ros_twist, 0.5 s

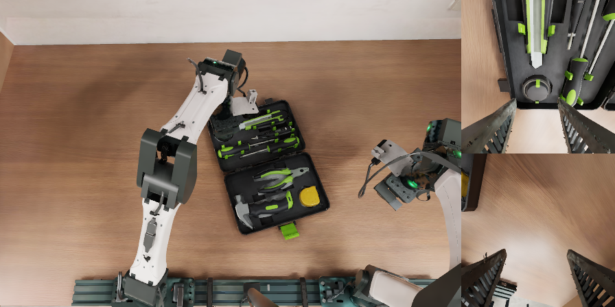R 252 -342 119, 18 -6 -98, 63 -76 16, 94. L 434 85 61, -2 1 -100, -95 -31 2, 62. Camera 38 45 886, 35 2 -93, 0 -100 -2

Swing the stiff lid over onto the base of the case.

right_twist: {linear: {x: 0.000, y: 0.000, z: 0.000}, angular: {x: 0.00, y: 0.00, z: 0.00}}
right_gripper: {position: 0.094}
left_twist: {linear: {x: 0.059, y: 0.019, z: 0.004}, angular: {x: -0.27, y: 0.12, z: 1.46}}
left_gripper: {position: 0.052}
